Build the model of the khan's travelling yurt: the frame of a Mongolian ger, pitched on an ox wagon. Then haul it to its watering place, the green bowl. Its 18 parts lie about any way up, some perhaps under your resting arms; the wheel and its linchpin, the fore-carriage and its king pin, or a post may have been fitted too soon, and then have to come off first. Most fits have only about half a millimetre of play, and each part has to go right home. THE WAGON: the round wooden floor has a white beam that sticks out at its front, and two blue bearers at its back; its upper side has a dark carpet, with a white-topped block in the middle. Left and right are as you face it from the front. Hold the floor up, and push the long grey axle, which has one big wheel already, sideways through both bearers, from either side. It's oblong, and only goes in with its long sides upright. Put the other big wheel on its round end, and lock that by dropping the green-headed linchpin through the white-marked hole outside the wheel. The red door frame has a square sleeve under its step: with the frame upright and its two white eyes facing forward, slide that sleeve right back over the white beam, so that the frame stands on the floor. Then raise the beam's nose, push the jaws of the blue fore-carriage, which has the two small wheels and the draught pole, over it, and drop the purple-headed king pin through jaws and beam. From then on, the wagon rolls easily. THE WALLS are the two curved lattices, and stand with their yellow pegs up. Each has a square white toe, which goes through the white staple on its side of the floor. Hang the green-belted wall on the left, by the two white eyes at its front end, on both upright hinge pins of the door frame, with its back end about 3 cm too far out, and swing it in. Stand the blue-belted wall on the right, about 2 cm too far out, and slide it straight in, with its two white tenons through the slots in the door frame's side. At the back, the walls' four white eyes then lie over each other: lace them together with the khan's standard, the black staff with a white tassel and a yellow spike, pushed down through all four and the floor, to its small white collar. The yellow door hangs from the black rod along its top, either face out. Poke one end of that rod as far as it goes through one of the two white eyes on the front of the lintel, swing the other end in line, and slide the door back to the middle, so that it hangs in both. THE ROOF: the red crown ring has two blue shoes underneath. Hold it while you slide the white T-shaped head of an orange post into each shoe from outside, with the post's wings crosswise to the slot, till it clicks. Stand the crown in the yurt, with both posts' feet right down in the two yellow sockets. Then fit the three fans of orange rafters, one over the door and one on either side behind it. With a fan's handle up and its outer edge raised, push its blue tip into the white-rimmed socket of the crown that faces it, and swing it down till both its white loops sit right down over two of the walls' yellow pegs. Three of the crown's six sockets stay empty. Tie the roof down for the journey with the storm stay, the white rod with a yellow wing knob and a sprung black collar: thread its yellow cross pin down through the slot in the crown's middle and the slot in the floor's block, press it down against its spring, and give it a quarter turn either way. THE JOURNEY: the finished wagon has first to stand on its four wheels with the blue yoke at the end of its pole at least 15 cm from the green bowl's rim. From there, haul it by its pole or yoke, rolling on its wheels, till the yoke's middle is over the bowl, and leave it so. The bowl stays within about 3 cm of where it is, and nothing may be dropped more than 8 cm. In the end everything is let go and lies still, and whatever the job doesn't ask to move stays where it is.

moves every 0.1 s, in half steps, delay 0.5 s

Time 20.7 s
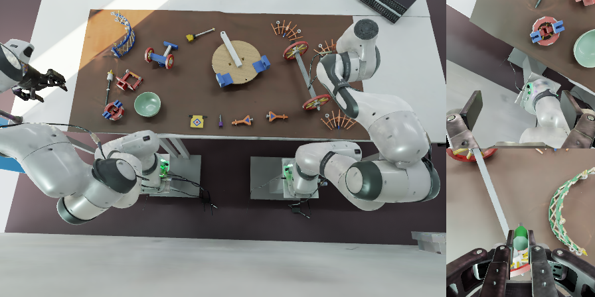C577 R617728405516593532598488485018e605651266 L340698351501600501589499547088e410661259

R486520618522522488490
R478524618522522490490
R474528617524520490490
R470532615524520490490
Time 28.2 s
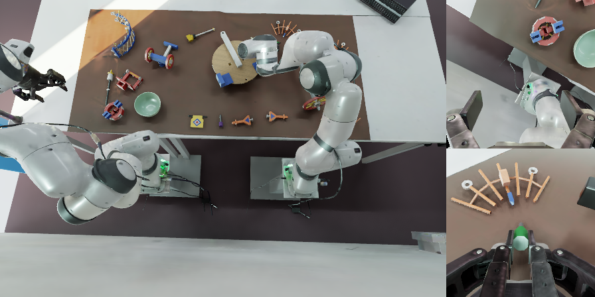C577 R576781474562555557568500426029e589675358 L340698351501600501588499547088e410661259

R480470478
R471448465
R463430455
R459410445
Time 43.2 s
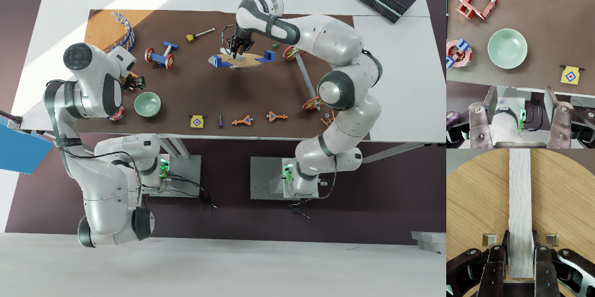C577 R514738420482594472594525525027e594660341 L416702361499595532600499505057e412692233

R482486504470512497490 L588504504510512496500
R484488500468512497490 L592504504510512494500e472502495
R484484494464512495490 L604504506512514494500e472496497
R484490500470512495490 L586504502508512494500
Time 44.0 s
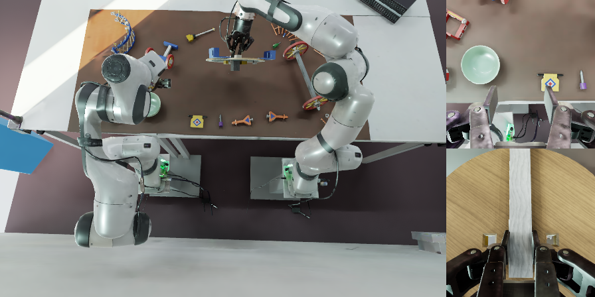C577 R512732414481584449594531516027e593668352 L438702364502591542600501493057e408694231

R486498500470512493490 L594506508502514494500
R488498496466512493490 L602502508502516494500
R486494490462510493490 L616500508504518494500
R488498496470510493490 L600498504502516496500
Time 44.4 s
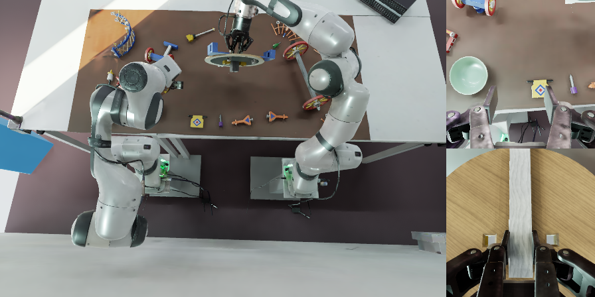C577 R511729411480576439594533510027e591673357 L449703364504588547599503486057e407695231

R486502496468510491490 L604498504500516496500
R486502494466510491490 L610496504502516496500
R486500488462510491490 L622496504502518494500
R488504494470508491490 L604496502500514494500
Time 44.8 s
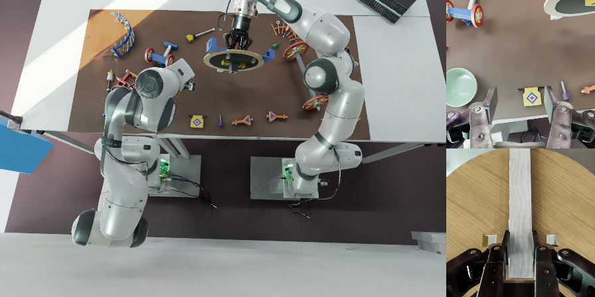C577 R510727408478566428594535503027e590679361 L461704367507585553598505480057e407694231

R488506492468508489490 L604500504500514494500
R488504488464508489490 L608504510500516494500e515444534
R486502482460508489490 L614506512500516496500e521442538
R486506480456508489490 L616522522500516496500
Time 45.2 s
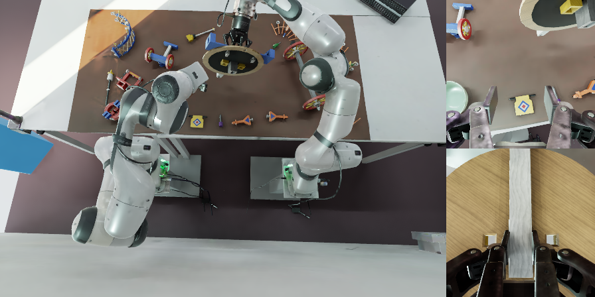C577 R509725405477557421594535498027e589684364 L471705368509582556596507475057e408691233

R486508478454506489490 L611532530498514494500
R488508482456506489490 L595534532496512494500
R490510478452506489490 L570522525494506494500
R491510472446506489490 L550506515492504494500
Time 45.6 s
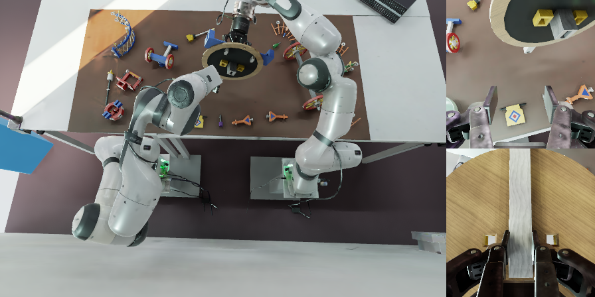C577 R508724402475545414593535491027e588689367 L483706370511580560595510469057e410688235

R491510464440506489490 L538494505492504494500
R493514460438504489490 L532490499492504492500
R493516456436504489490 L530490499494504492500
R491518456436502491490 L528492499494502494500
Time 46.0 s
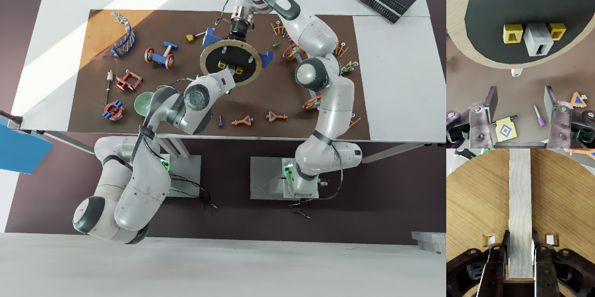C577 R506723399473529408593532483027e589694369 L494712373514578561593512464057e413683238

R489518458438502489490 L524494500494502496500
R487520462444502489490 L518496502494502498500
R487518468450502489490 L510500502
R490514478464502489490 L504504500
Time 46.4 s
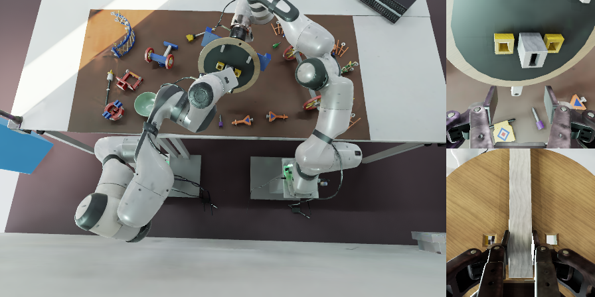C577 R504723393471502404592526473027e591698372 L496712374515578560593510464057e415681240

R492512482468500487490 L498504496
R492510484470500487490 L496504494
R490510484468500489490 L494502494
R488514482466500489490 L494500496
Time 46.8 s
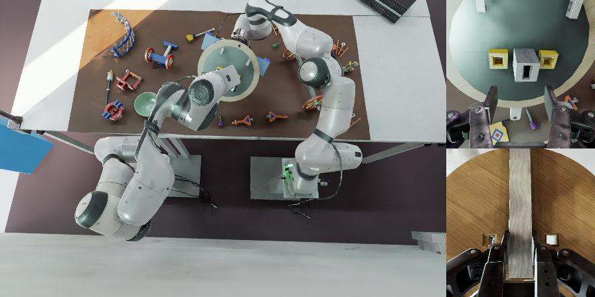C577 R503725389470481406592520467027e594700373 L498710374517579559593507463057e416680241

R488516482468500489490 L494498496
R492516488474498489490 L496498498
R494512494480498490490 L496498498
R494510498484496490490 L496496498
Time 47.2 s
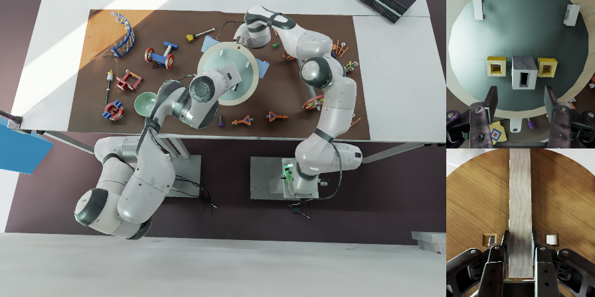C577 R503725387469472409592516464027e596700373 L499711375517580557592507463057e416679242

R494508502486496490490 L496496498
R494508502488496490490 L496498498
R494508500488496490490 L496498498
R494508500488498492490 L496498500
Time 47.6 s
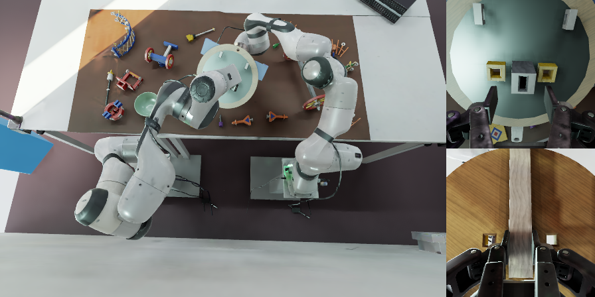C577 R502726384468464412591513462027e597700373 L499711374517580557592507462057e416679242

R496506500492498494490 L496500500
R500504502494498498490 L496502502
L496502502
L496502502
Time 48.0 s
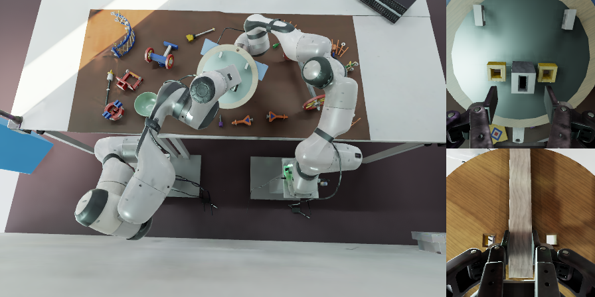C577 R502727384468463413592510462027e598701374 L499711374517580558592508462057e416679242

L496502502
L496502502
L496502502
L498502502
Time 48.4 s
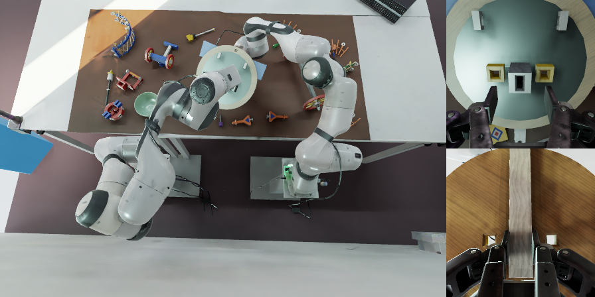C577 R501728384468460414592507462027e598703374 L499711374517580558592508462057e416680241

hold
hold
hold
hold
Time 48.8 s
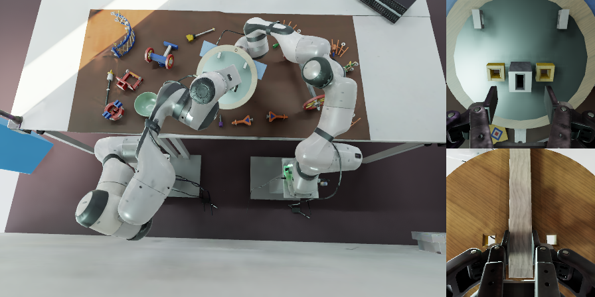C577 R501727384468460414592507462027e598703374 L498711374517580558592508462057e416680241

hold
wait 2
R500502496
R500502496 L504516512
L506528520
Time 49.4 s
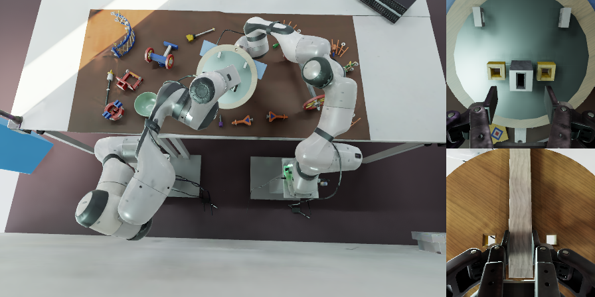C577 R501727385468460414592507462027e598703374 L498712374517580558592508463057e417680241

L508532522
L509534526
L513534526
L516530524
L518528522496504500500
L520526520
L520524518
L522524518
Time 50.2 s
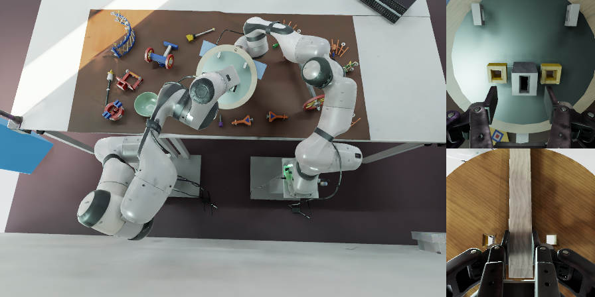C577 R501727384468460414592507463027e598703374 L497715377516579559593508463057e418680242

L522524516
L520520512
L518516510
L518512506
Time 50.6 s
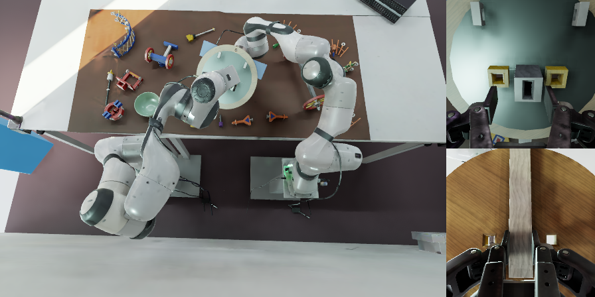C577 R501727385468460414592507463027e598703374 L497718379516580558593509463057e419679243

L518510506
L518510506
L516510506
L514508504
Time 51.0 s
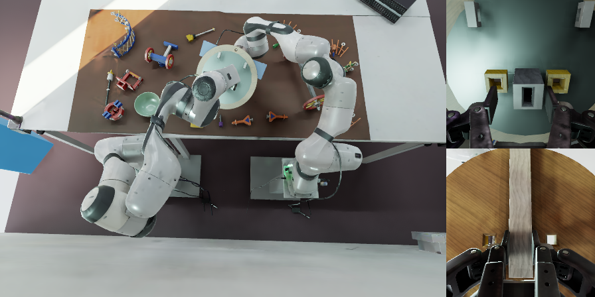C577 R501727384468460414593507463027e598703374 L498720380516580558592509463057e420678244

L512506504
L508502502
L506498500
L504496498
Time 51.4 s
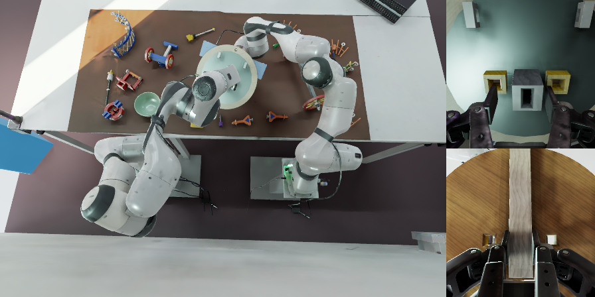C577 R501727384468461414593507463027e598703374 L499720380516580558592508462057e420677245

L504494496
L504494498
L502496498
hold
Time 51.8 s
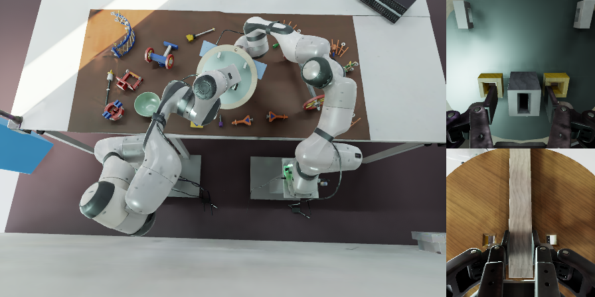C577 R501727384468461414593507463027e598703374 L500722381517581557592507462057e420675246

hold
L496500500
L496500500
L496500500
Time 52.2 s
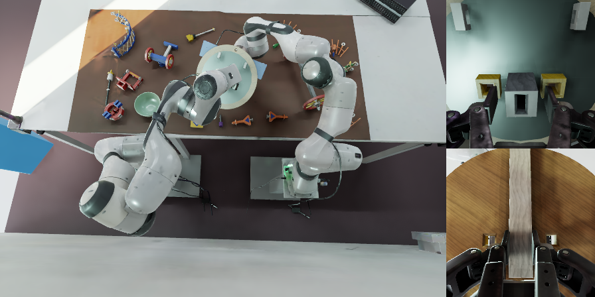C577 R501727384468461414593507463027e598703374 L501721381518580557592507461057e420675246

L496500500500498500460
L496500500500498500460
L496500498500498500460
L496500498500498500461
L496500498500498500467
L496500498500498500467
